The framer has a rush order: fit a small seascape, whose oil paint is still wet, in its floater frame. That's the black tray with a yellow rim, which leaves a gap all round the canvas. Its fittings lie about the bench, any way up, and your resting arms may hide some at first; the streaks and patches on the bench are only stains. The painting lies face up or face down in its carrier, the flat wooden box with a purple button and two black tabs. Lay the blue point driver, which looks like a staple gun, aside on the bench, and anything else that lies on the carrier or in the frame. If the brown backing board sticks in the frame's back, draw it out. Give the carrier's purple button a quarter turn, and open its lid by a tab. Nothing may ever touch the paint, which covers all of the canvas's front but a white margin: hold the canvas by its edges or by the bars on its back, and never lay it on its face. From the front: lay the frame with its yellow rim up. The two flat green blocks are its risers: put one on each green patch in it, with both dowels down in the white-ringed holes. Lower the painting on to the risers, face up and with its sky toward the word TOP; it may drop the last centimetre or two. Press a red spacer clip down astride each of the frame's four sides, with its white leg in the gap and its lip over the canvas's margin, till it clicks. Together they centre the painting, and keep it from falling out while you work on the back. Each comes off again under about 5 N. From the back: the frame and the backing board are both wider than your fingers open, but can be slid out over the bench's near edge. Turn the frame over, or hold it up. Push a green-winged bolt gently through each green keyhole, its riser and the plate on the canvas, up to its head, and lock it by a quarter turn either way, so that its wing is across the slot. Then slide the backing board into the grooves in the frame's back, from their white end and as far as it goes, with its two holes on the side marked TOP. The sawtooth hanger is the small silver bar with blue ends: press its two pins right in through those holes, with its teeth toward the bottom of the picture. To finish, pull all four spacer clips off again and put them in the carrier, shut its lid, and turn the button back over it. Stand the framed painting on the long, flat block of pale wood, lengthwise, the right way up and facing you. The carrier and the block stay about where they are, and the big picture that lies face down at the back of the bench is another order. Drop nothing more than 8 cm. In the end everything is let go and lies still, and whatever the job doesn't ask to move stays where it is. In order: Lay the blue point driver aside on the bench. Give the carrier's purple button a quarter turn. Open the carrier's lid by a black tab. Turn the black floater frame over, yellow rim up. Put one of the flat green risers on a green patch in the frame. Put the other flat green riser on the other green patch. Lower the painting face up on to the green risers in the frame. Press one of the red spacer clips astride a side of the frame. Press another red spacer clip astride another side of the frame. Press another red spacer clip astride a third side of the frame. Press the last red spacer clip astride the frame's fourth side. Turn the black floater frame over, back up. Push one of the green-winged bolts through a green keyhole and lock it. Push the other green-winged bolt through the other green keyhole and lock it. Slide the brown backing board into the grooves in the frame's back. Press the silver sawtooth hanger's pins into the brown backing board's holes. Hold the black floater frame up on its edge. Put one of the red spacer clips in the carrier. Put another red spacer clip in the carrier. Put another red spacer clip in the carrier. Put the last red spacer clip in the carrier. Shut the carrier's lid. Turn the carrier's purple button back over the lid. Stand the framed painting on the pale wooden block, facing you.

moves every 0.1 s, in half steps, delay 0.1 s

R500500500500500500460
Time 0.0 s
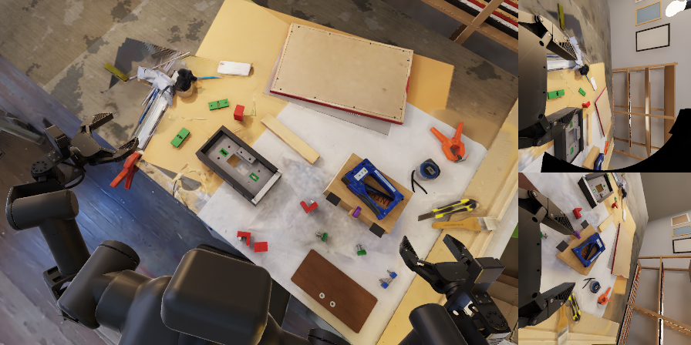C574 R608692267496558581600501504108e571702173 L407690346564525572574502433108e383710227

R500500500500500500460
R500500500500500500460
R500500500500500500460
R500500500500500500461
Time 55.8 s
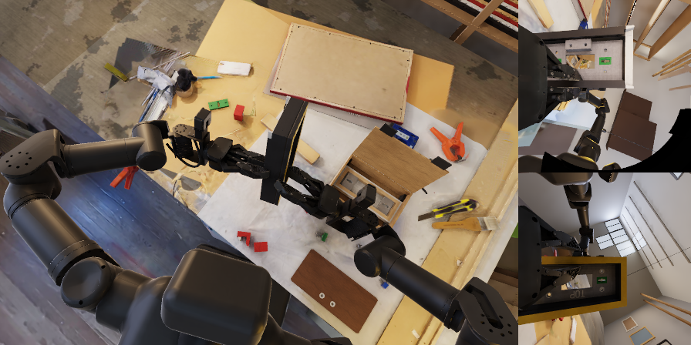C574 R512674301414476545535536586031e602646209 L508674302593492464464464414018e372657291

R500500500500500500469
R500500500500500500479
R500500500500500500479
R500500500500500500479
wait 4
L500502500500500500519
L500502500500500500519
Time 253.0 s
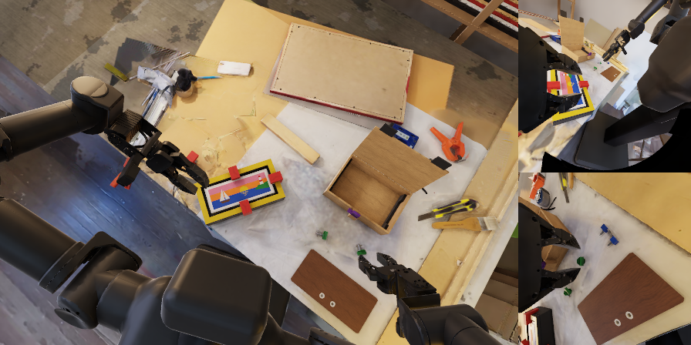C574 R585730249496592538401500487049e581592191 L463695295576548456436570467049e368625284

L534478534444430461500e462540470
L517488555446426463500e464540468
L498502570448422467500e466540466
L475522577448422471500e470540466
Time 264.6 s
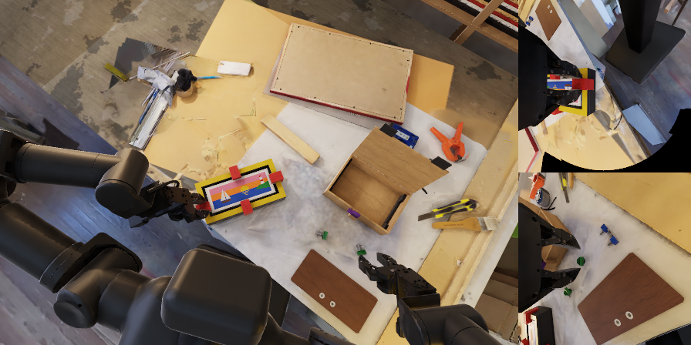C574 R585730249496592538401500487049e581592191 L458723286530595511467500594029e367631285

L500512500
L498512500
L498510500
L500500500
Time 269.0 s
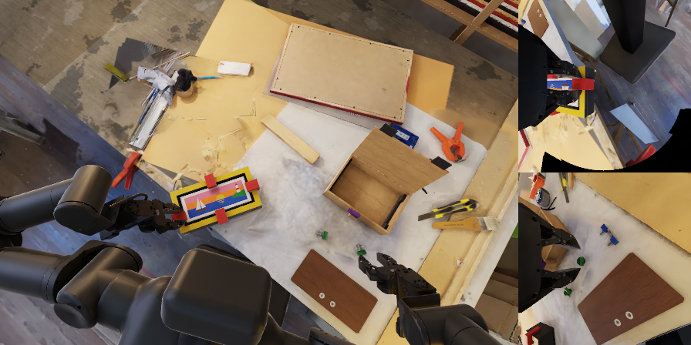C574 R585730249496592538401500487049e581592191 L438726279531594511466500594029e351660257

L500500500500500498515
L500500500500500498515
L500500500502500500513
L500500502502500500506
hold
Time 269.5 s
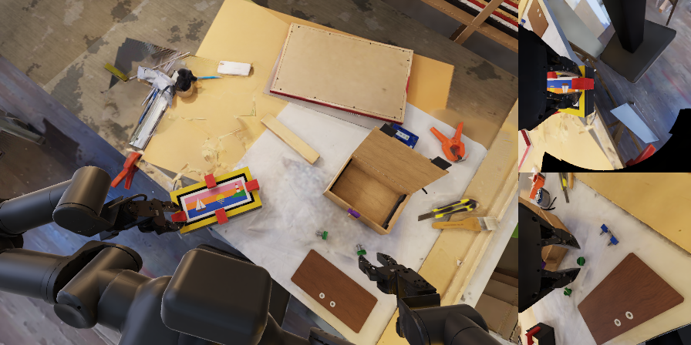C574 R585730249496592538401500487049e581592191 L438726280531594512466499594043e351661256

hold
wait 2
L502478500
L502456500
L500436506502500500533
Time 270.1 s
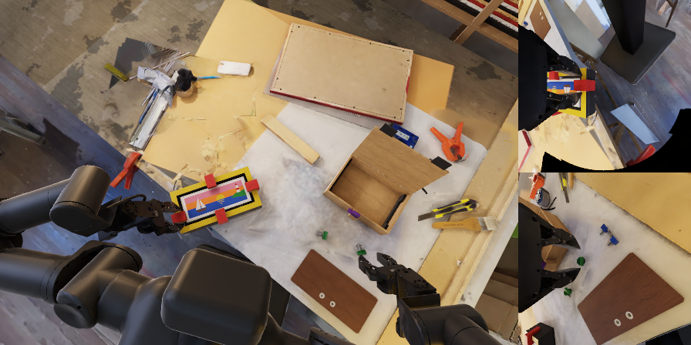C574 R585730249496592538401500487049e581592191 L439721279532594511467500594043e351658258

L498424506502500500533
L497420510502500502524
L499420510502500502508
L500454508
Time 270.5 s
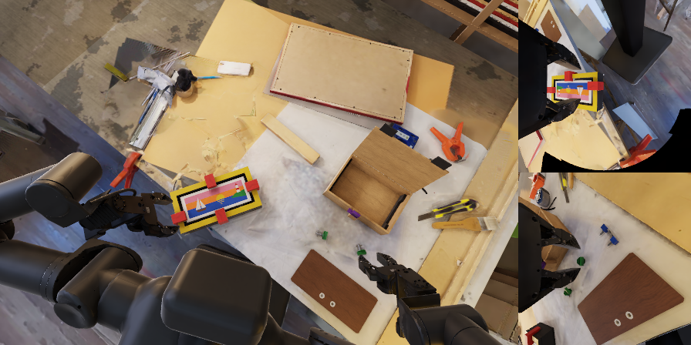C574 R585730249496592538401500487049e581592191 L438705279531594511467500594075e352652262

L500488508
hold
hold
L500500496496500500500e500500502
L501502486490498499500e502498504
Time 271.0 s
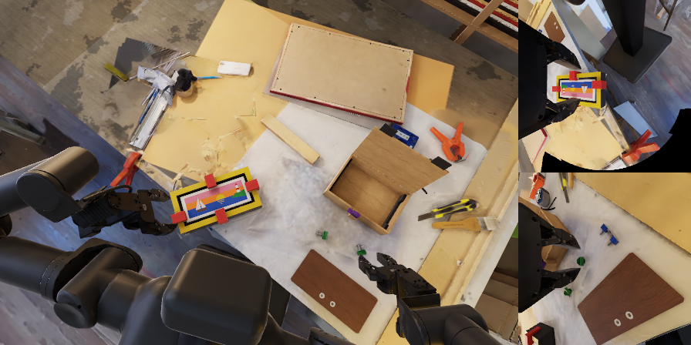C574 R585730249496592538401500487049e581592191 L438703279531594512467499594075e352649264

L504504472480496501500e504496508
L504506460468494502500e507494516
L503506450458490503500e509492521
L503504446451486507500e509492521
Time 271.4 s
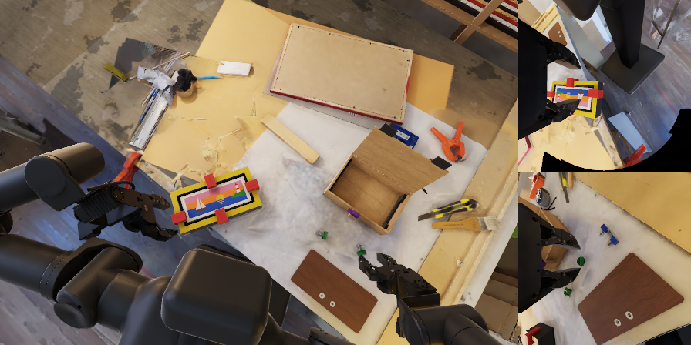C574 R585730249496592538401500487049e581592191 L439704271530595492462520591075e354648267

L499502444445484511500e511490525
L497500446441480512500e513490525
L495498452437474518500e513492523
L492498459432470524500e515488525
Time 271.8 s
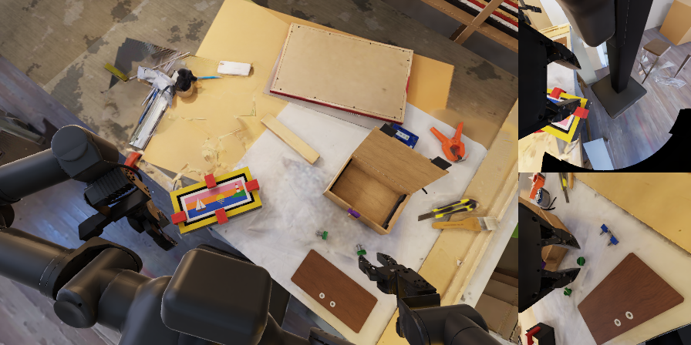C574 R585730249496592538401500487049e581592191 L439703260526586457447550569075e356646271

L490500471432468528500e515486525
L485504485436464534500e515484523
L480510495438462538500e513484521
L474516504439462542500e513484519
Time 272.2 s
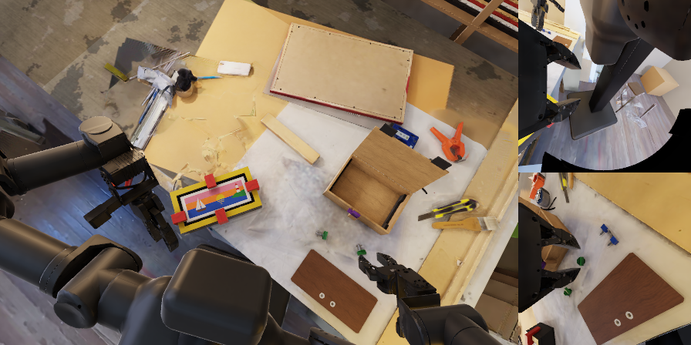C574 R585730249496592538401500487049e581592191 L437702256525563426422558524075e359643276

L465526512443460547500e513484519
L455534515447460549500e511484515
L447536521453462549500e511482513
L443538523457464550500e511482513
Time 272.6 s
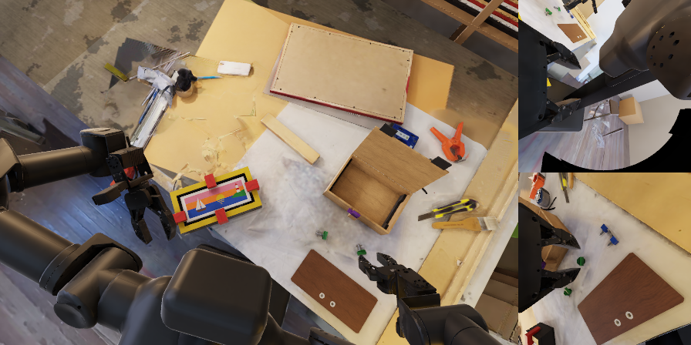C574 R585730249496592538401500487049e581592191 L430707259530542415408535485075e361641279

L437538522463466548500e509484511
L433536518469468544500e510484509
L433532518474472538500e508484508
L437526516480478535500e508488506
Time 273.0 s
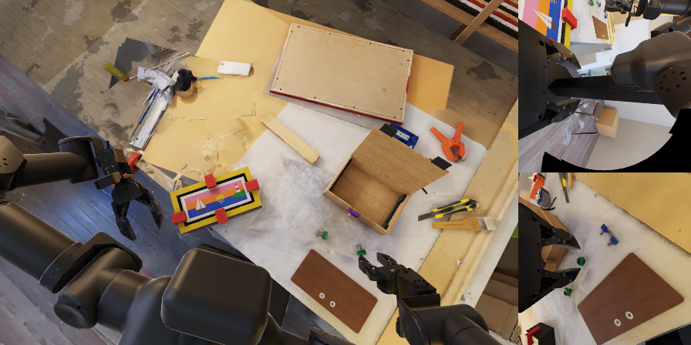C574 R585730249496592538401500487049e581592191 L417714264541531414411494455075e363637281

L447520511484482529500e506488504
L461512508489486521500e504490504
L474508504493492512500e504496502
L488502501e502498502
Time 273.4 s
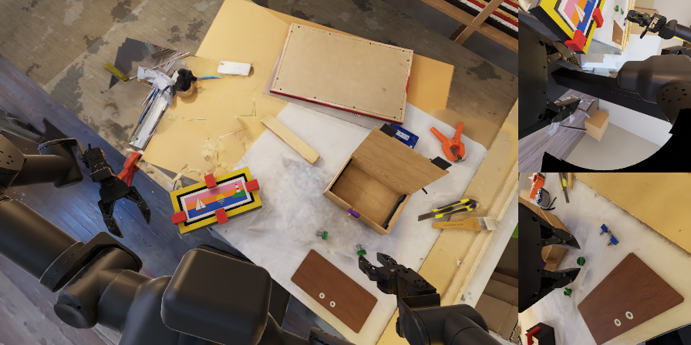C574 R585730249496592538401500487049e581592191 L409717266545530416418477448075e364635282

L496502500
hold
hold
hold
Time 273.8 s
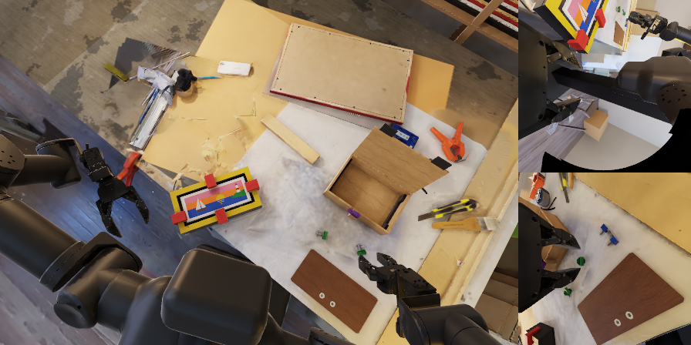C574 R585730249496592538401500487049e581592191 L408717266545530416418476448075e364635282

hold
L502500500498498502500e500498500
L510500505494488504500e498500496
L518500507486476505500e493502490
L523502509479464509500e487506485
L525504512473456510500e483508479
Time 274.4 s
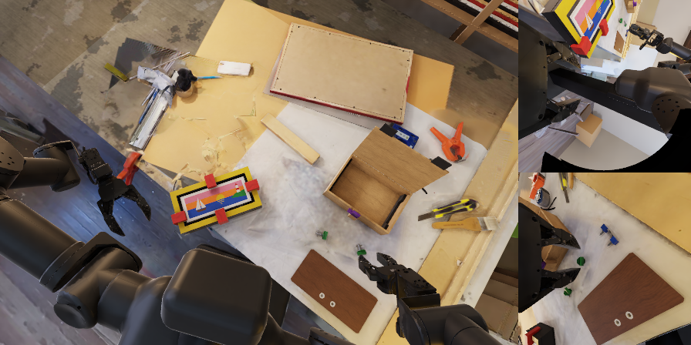C574 R585730249496592538401500487049e581592191 L411718268558525422429467437075e362636281

L527506518465448510500e481512477
L523510521457442511500e479514475
L517516523451440511500e480516473
L513520525447438509500e480518471
